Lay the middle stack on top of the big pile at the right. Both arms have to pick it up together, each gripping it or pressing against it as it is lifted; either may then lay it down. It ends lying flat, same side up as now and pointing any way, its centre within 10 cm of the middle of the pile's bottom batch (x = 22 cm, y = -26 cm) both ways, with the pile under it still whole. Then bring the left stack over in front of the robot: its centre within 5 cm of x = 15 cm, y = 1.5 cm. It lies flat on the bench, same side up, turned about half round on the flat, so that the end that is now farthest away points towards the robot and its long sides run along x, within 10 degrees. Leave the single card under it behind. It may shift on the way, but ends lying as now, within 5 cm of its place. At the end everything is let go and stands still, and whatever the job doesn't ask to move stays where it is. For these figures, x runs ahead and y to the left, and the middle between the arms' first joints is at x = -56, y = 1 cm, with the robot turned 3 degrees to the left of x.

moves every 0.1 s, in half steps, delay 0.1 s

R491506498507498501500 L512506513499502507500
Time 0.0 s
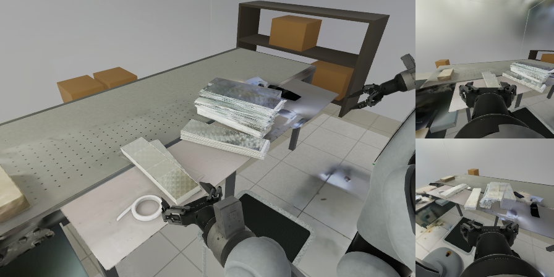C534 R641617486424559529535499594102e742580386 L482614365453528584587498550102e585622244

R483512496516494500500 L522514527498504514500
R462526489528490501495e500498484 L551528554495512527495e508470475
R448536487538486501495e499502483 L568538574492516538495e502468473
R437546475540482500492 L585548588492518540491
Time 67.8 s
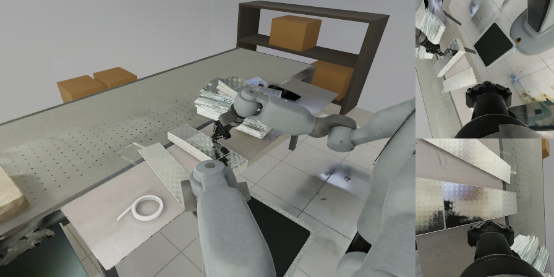C534 R503667490455582535448444564000e621626440 L497653373490588547523548416000e518565248

R504492501
R512486502
R527466502503500503500
R540452500505500504500
R553440487508496506500
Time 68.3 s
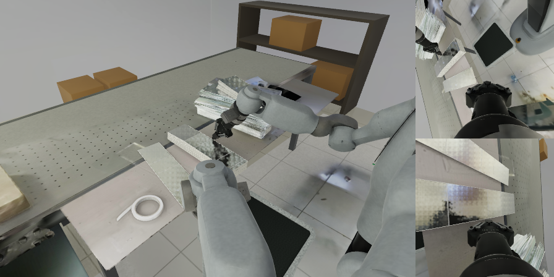C534 R506660487454581535448443564000e626627442 L497653373490588547523548416000e518565248

R560430473509494511500
R569434456511490515500
R572440446513488516500
R575454437513486519500
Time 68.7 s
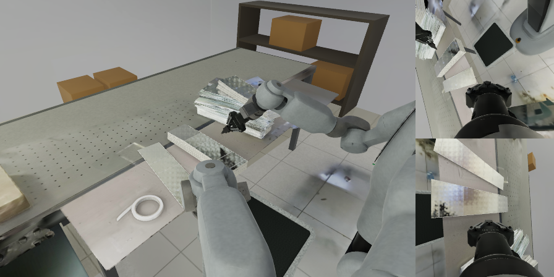C534 R518648478444574536449434556000e640632441 L497653373490588547523548416000e518565248

R573458436514486520500e600548451
R560474451510490513500e574542447
R541482467505494510500
R522490493505498504500
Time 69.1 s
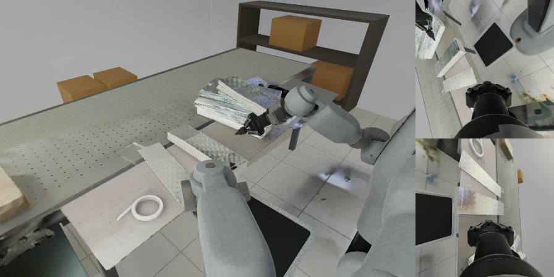C534 R528641466433565536453425547000e654639435 L497653373490588547523548416000e518565248

R513500503
R508502509e502504494
R507504511e502504494
R505504507
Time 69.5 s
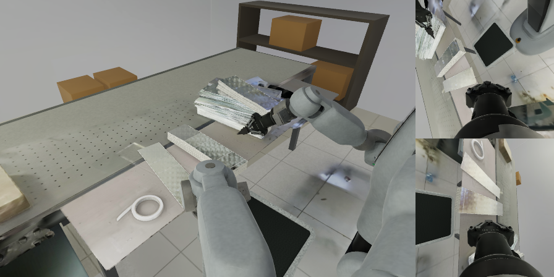C534 R529640466432564536453425546000e656640434 L497653373490588547523548416000e518565248

R505504507
R505504507
R503502508
R503502508
R505502507
R505502507
R503502505
R503502505
R503502505
R503502505
R503502505500500500540 L500500500500500500540
R503502505500500500540 L500500500500500500540
R503502505500500500540 L500500500500500500540
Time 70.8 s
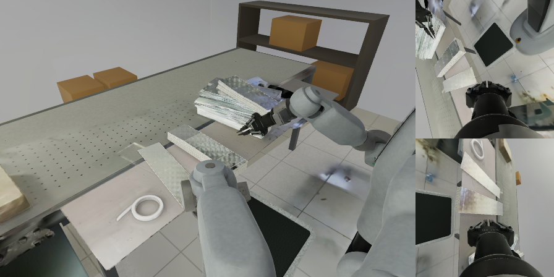C534 R529640466432564536453425546028e656640434 L497653373490588547523548416027e518565248

R503502505501502498540 L500500500500500500540
R503502505501502498540 L500500500500500500540
R502502501500500500540 L500500500500500500540
R502502501500500500534 L500500500500500500534
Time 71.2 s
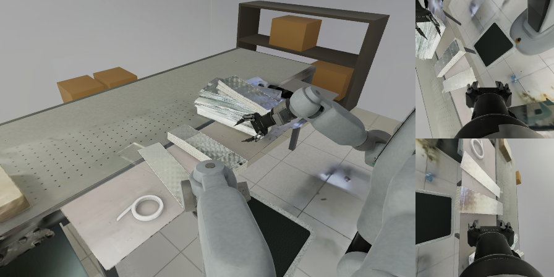C534 R529641467433564536453425546080e656640434 L497653373490588547523548416081e518565248

R503502503500500500521 L500500500500500500521
R503500503500500500510 L500500500500500500509
hold
hold
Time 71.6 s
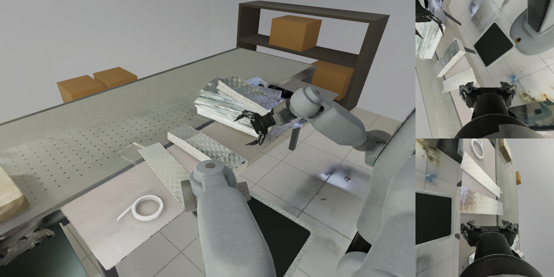C534 R530641467433564536453425546101e657640433 L497653373490588547523548416101e518565248

hold
hold
hold
hold
hold
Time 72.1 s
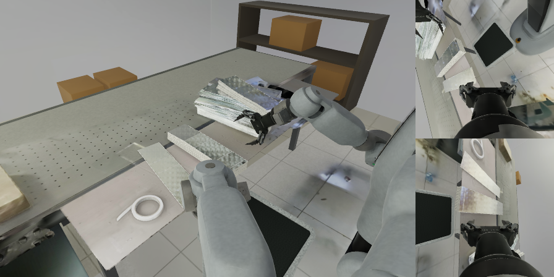C534 R530641467433564536453425546101e657640434 L497653373490588547523548416101e518565248

hold
hold
hold
hold
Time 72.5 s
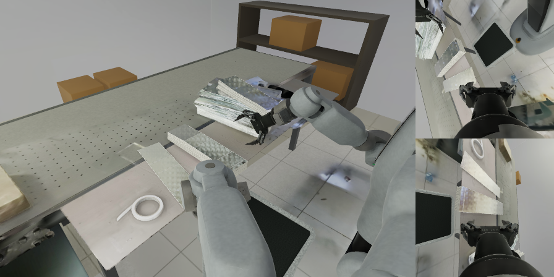C534 R530641467433564536453425546101e657640434 L497653373490588547523548416101e518565248

hold
hold
hold
hold
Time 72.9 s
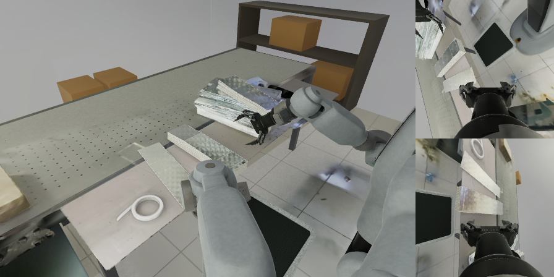C534 R530641467433564536453425546101e657640434 L497653373490588547523548416101e518565248

hold
hold
hold
hold
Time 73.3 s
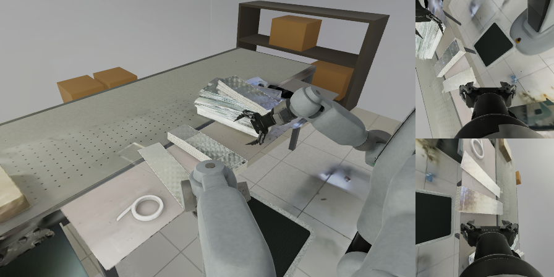C534 R530641467433564536453425546101e657640434 L497653373490588547523548416101e518565248

done
